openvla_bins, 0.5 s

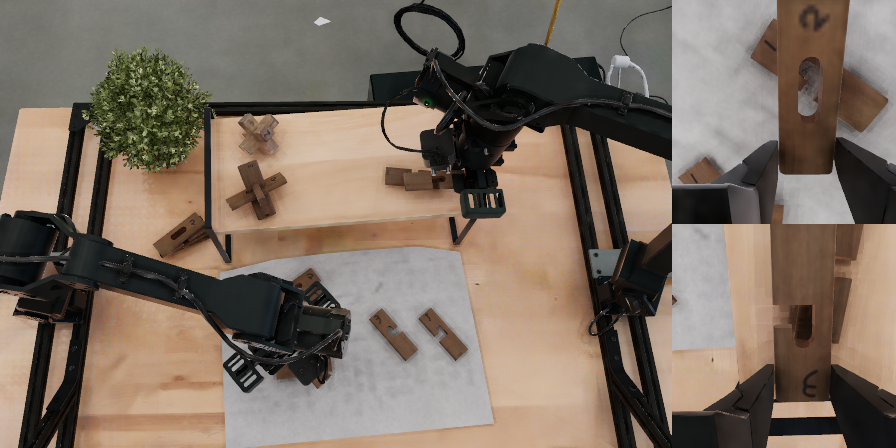R 180 -68 815, -11 36 93, -6 -93 35, 28. L -69 185 861, 11 36 93, -75 65 -16, 28. Camera 926, 1 -35 -94

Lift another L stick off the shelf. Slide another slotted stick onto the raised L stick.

124 146 122 128 123 114 0 137 120 119 131 171 132 0
